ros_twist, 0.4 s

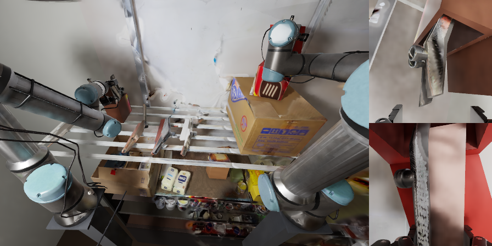R 548 -471 531, 80 -57 -17, 58 81 4, 59. L 564 473 282, 93 21 -30, -28 94 -22, 87. Camera -253 2 679, 76 2 -65, 2 -100 -1

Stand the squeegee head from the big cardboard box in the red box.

right_twist: {linear: {x: 0.001, y: 0.001, z: 0.001}, angular: {x: 0.01, y: 0.03, z: 0.00}}
right_gripper: {position: 0.088}
left_twist: {linear: {x: 0.000, y: 0.000, z: 0.000}, angular: {x: 0.00, y: 0.00, z: 0.00}}
left_gripper: {position: 0.087}
